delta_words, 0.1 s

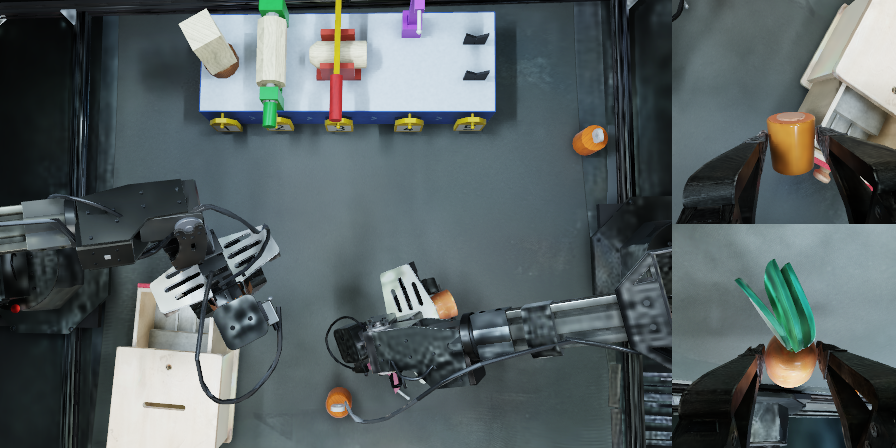R 103 804 -52, 39 91 14, -34 0 94, 38. L -178 727 -41, 3 88 -48, -85 -24 -48, 36. Camera 868, -6 99 8, 100 6 0

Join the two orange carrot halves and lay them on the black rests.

R away 8 tipaway 2 ccw 21 tipleft 1 close 10 L right 52 down 7 away 14 tipnear 6 ccw 18 tipleft 6 close 11
